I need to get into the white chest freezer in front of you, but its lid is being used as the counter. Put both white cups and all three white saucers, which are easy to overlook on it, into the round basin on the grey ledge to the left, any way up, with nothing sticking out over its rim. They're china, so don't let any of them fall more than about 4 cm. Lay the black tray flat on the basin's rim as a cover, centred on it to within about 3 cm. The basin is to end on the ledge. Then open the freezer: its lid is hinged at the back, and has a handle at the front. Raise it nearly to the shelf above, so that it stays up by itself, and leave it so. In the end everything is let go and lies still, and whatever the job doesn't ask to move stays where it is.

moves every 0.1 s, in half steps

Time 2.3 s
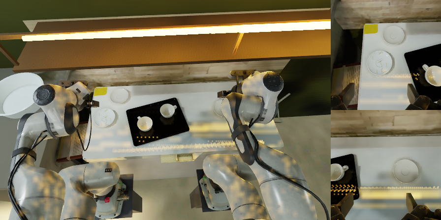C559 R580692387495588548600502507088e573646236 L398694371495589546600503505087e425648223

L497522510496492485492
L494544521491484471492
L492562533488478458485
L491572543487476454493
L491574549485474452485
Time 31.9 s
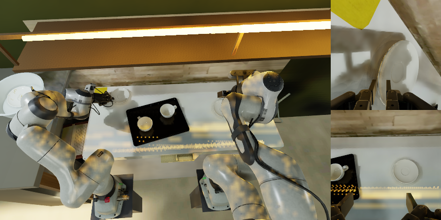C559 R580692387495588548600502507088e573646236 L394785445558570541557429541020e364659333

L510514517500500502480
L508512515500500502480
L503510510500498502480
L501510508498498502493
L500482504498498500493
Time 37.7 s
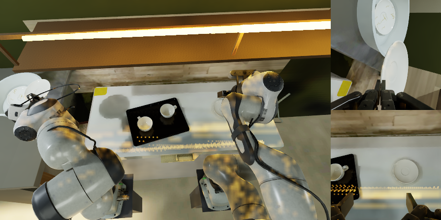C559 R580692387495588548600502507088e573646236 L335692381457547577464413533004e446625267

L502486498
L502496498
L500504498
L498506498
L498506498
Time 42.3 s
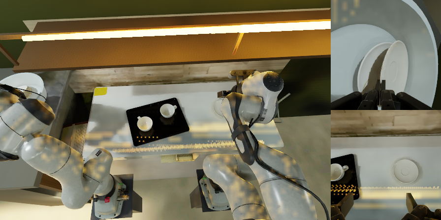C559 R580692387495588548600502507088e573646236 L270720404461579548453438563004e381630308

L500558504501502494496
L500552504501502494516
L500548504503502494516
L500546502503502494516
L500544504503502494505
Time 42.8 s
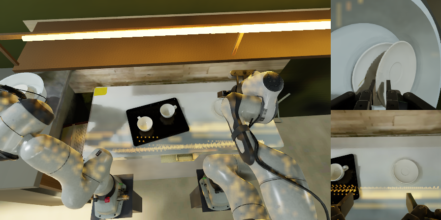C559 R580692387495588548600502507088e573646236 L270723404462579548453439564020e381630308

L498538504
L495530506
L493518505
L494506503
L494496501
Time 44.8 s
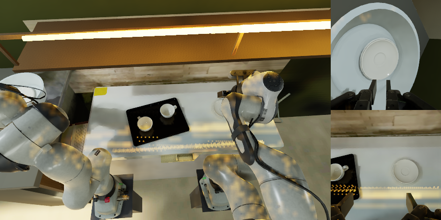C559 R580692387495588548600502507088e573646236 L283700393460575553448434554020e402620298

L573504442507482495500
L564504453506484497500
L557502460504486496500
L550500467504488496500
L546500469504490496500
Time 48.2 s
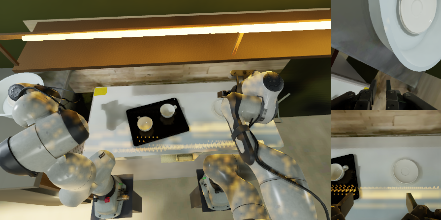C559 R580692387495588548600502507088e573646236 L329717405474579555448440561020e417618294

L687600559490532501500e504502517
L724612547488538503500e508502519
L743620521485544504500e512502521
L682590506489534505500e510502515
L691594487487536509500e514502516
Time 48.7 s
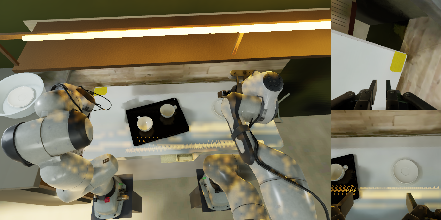C559 R580692387495588548600502507088e573646236 L375738414490585552467448579020e418619297

L676588469487538511500e516502516
L666584458489536511500e517502514
L623564461493528509500e513502511
L562536471497516510500e509502507
L514516481499506508500
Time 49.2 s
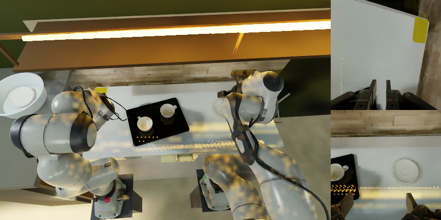C559 R580692387495588548600502507088e573646236 L402750410498588547484453587020e421619299

L489506489501502506500
L485502490501500506500
L485502490501500506500
L485502490501500506500
L487502491
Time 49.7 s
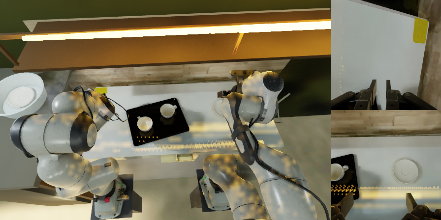C559 R580692387495588548600502507088e573646236 L401751409497588547485453587020e421619300

L491502493
L496500496
hold
hold
hold
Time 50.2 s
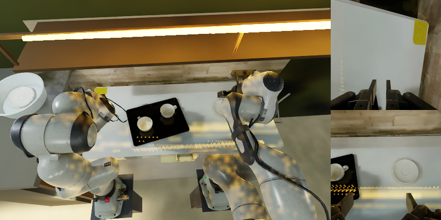C559 R580692387495588548600502507088e573646236 L400751408495588547486452587020e421619300

L511498509502502498500e500500504
L542496537502510498500e494504521
L596496577504524498500e489510545
L664496623507540495500e487518579
L731504654509552493500e487532617
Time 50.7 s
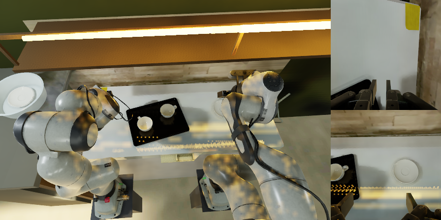C559 R580692387495588548600502507088e573646236 L414749417501587550498450587020e421620303

L683512625507540493500e488530605
L717524629507544491500e498544629
L762534627509554493500e514562644
L706528603507542495500e515554616
L759538599511548493500e538572631
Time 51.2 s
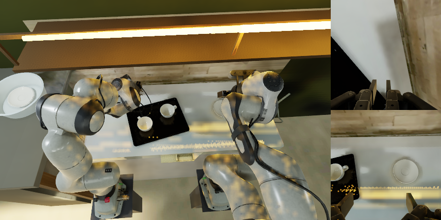C559 R580692387495588548600502507088e573646236 L459750436522583551523445580020e423627321

L807550582513556493500e563594638
L741544563511544495500e557580607
L785556543511548493500e582600610
L812572516513554495500e605620602
L736558514512542497500e586598578
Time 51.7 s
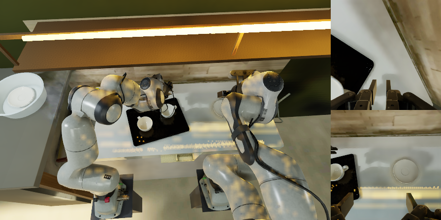C559 R580692387495588548600502507088e573646236 L513756440543578545545438564020e435641339

L763572487513542495500e607618568
L772586458515546496500e619630555
L705568468512534497500e594604539
L715576449514536498500e604616526
L706582434514536498500e605620514
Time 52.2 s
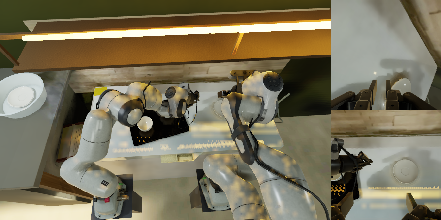C559 R580692387495588548600502507088e573646236 L558767429557574537557432546020e452658346

L700584419514536498500e604620501
L674578423514530498500e593610494
L625562445512522499500e569588494
L566544481510514501500e543560497
L525528507508506503500
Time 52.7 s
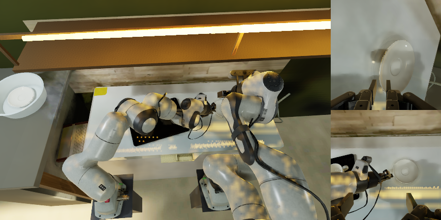C559 R580692387495588548600502507088e573646236 L584777415564570531561429534020e465672346

L506516517506504505500
L503512512506504505500
L504514504504504504500
L504516498504504504500
L504516498504504504500
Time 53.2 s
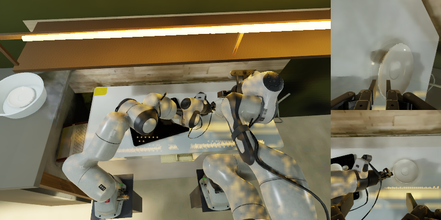C559 R580692387495588548600502507088e573646236 L583777417564570532562428533020e466673346

L506514497
L506510499
L504504500
hold
hold
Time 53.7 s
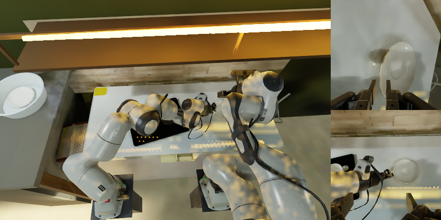C559 R580692387495588548600502507088e573646236 L584779417564570532563429530020e467675345

hold
hold
hold
hold
L512512501
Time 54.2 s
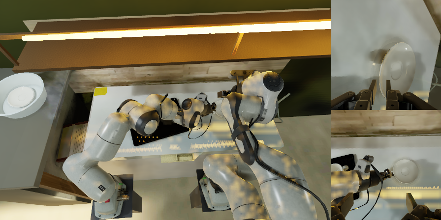C559 R580692387495588548600502507088e573646236 L584779417564570532563429531020e467675345

L525526507
L537538512
L548546517
L548544519
L544538519
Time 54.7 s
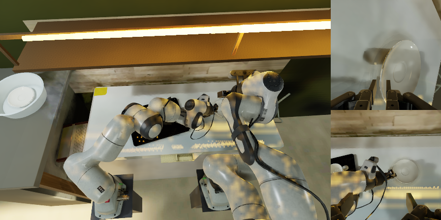C559 R580692387495588548600502507088e573646236 L589785418563571531564430532020e471682344

L536524520
L532514520
L526504519500498498480
L521502514500500498480
L513502509500500500481
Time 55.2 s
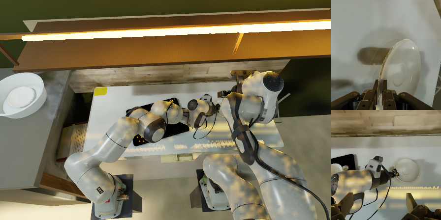C559 R580692387495588548600502507088e573646236 L594786420564571531563429531008e474688343

L507504507500500500491
L504482502500500500492
L500458500500500500492
L498434498500500502493
L496414496
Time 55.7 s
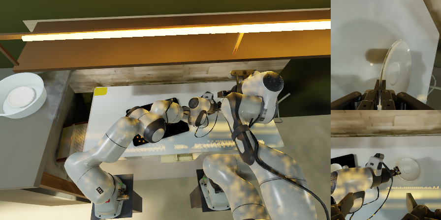C559 R580692387495588548600502507088e573646236 L596782422565569532562428531005e474687343

L491432491498500504495
L487450491498500502495
L485472488498498502495
L485488490
L485492492
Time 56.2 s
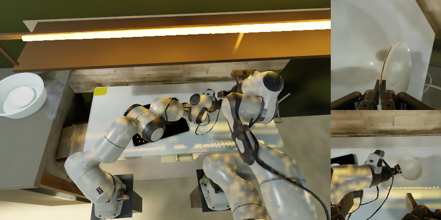C559 R580692387495588548600502507088e573646236 L596775422564570531563429531005e474681342

L489488493
L491484493
L494484495
L496488498
L498496500
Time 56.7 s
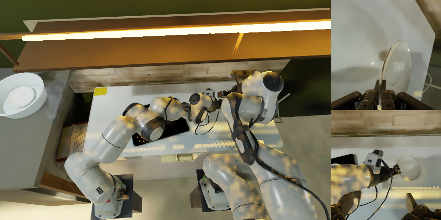C559 R580692387495588548600502507088e573646236 L595773421563571531563430532005e473679341

hold
L502504502
L504504502
L504502502
L504502502
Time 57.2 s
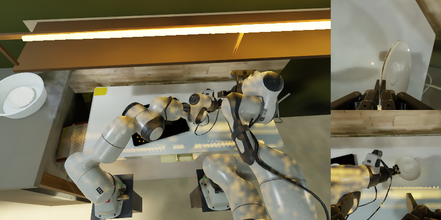C559 R580692387495588548600502507088e573646236 L594773421563571531563430532005e473678341

L504502502
L504502502
L504502502
L504502502
L500500504e500502502
L485490512500498500495e492488503
L461474524498492500495e479468506
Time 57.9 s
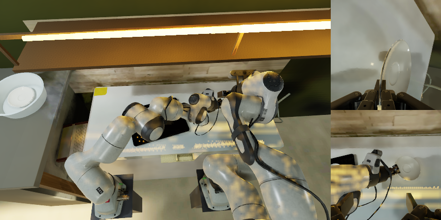C559 R580692387495588548600502507088e573646236 L594773422563570532563429532005e472677342

L432456535496488500495e463440508
L392438545492482501495e443408508
L354422546490478503495e423378502
L319410538487474507495e406354492
L288406527487472509495e392338476
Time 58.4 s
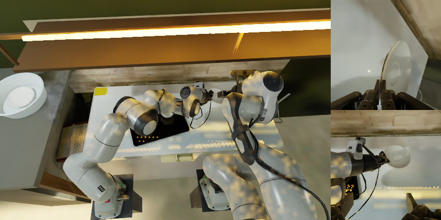C559 R580692387495588548600502507088e573646236 L578764433560570538557429541005e466668343

L259408510485468508495e382332459
L235416491485462508495e376332436
L304442472489474509495e408374444
L293448457489474509495e407380427
L277452445489468509495e407384411
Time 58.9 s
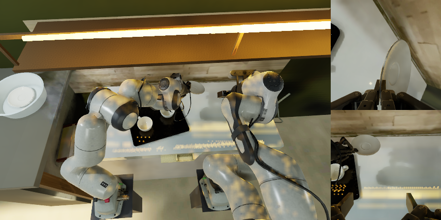C559 R580692387495588548600502507088e573646236 L534750439547575547548434557005e447643336

L237454437489460509495e401384391
L297462441491472507495e422410407
L287464426493468509495e425414391
L282466412493466509495e431422378
L258474399493460509495e435426362
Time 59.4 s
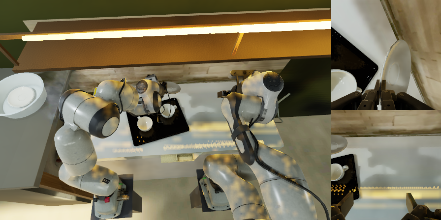C559 R580692387495588548600502507088e573646236 L492745432531579553537439570005e434628321

L314480415495470508495e450444388
L317480407495470508495e459452381
L330482403497470508495e467460380
L328486399497468506495e473468378
L340488400497468506495e479474381
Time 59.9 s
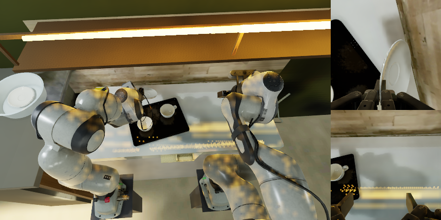C559 R580692387495588548600502507088e573646236 L456745418514582556524443578005e427621305

L373488412497476506495e486480394
L414484436500484504495e491486417
L454482459502492502495e497492439
L487484476
L502486486
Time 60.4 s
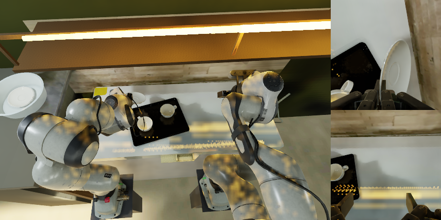C559 R580692387495588548600502507088e573646236 L441745410507582556519444580005e425619295

L505486490
L507486491
L507486491
L507488491
L505490490
L505494492
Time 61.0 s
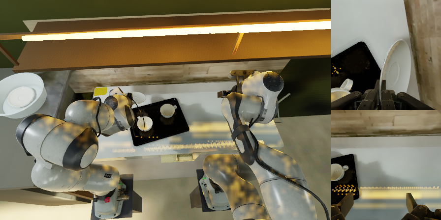C559 R580692387495588548600502507088e573646236 L442743409507582557518443580005e425619293

L502498496
hold
hold
L502504502
hold
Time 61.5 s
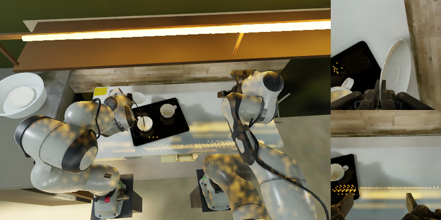C559 R580692387495588548600502507088e573646236 L442743408507582557518443580005e425618292

hold
hold
L500500504
L500500504
L500500504
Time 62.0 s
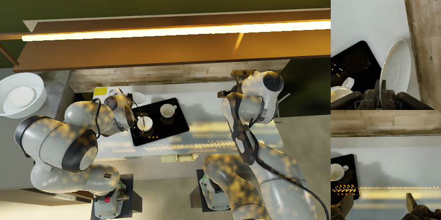C559 R580692387495588548600502507088e573646236 L442743408507582557518443580005e425618292

L500500504
L477492510500496500495e498500496
L419470521502486498495e494498479
L331438534506472499495e489498455
L239400530510460499495e488498422
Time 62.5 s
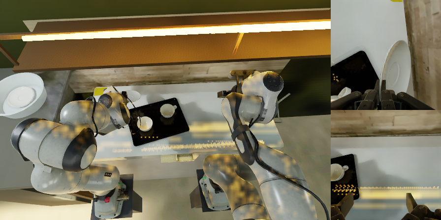C559 R580692387495588548600502507088e573646236 L429740412503581558510442581005e424618290

L287412515510470501495e494498429
L248390484512464499495e504502406
L216370445518458498495e522510392
L282398448514466500495e522510414
L253378408518462500495e541518406
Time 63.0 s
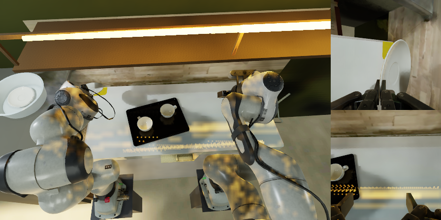C559 R580692387495588548600502507088e573646236 L377720407487577563488436576005e424619275

L251368372522460500495e561526404
L314398395518472502495e552522429
L315390367522470504495e568528431
L341392358524472505495e575532442
L357398355524472505495e576534452
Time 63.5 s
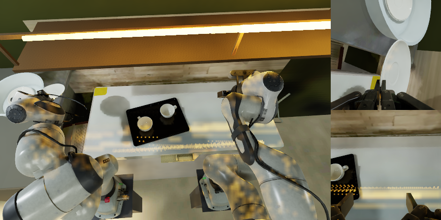C559 R580692387495588548600502507088e573646236 L338700382471569567472427562005e433623261

L398418384519480506495e564528465
L449446436513490506495e540518480
L486472480508498503495
L502490504
L503498508
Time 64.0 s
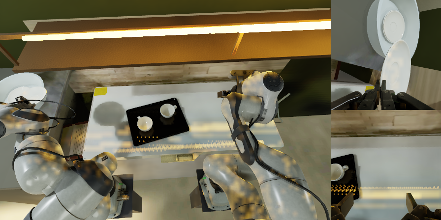C559 R580692387495588548600502507088e573646236 L328691370465564568469423556005e441627257

L501498508
L499498508
L499498508
L497498506
L496498504
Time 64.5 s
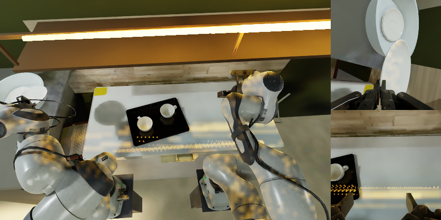C559 R580692387495588548600502507088e573646236 L329691371466563570469423555005e441627257

L494498501
L492498499
L492500499
L492500499
L494500499
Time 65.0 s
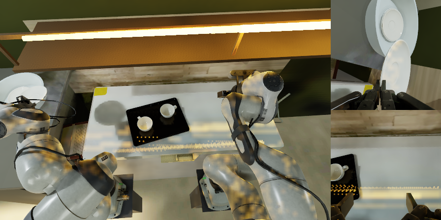C559 R580692387495588548600502507088e573646236 L329691371465563570470422555005e441626258

L496500502
L496502502
L498502502
L498502502
L498502502
L472506517496496498495
L446508530492494495495
L427510542491490493495
L412512553489488493495
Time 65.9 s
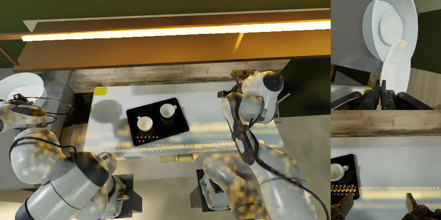C559 R580692387495588548600502507088e573646236 L324691373464564568469423556005e438624262

L405516556487488491495
L405516556487488491495
L406514552485488492495
L406512550485488492495
L410508546487488493495
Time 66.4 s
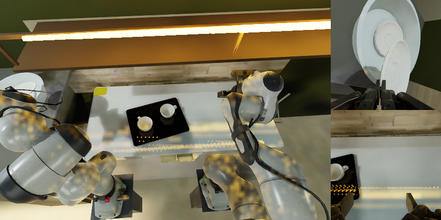C559 R580692387495588548600502507088e573646236 L308694383463570561461429559005e423618280

L412508547487490491495
L413508545487490491495
L415506543485490490495
L413506543485490490495
L411506542485490490495
